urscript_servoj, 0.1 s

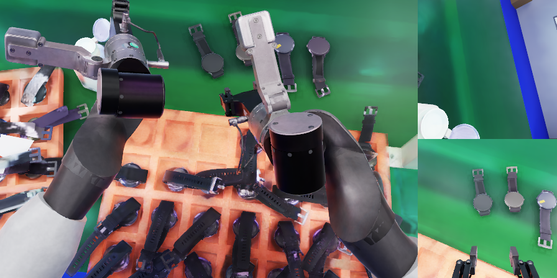R joints 26 19 -44 -106 70 55 -56, 490 -27 125, 67 22 -71, 32 -95 1, 43. L joints -24 10 29 -88 -78 -32 61, 607 201 154, 82 32 -47, 54 -16 83, 70. Camera 155 7 769, 36 2 -93, 8 -100 0
servoj([0.4469, 0.3237, -0.7641, -1.8534, 1.2295, 0.9538, -0.9716]) # right
rq_move(101) # right
servoj([-0.4222, 0.1706, 0.5000, -1.5351, -1.3679, -0.5567, 1.0577]) # left
rq_move(3) # left

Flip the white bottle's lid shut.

servoj([0.3868, 0.3530, -0.7669, -1.9736, 1.3354, 0.9208, -1.1436]) # right
servoj([-0.4326, 0.1880, 0.4919, -1.5749, -1.3647, -0.5400, 1.0947]) # left
rq_move(0) # left
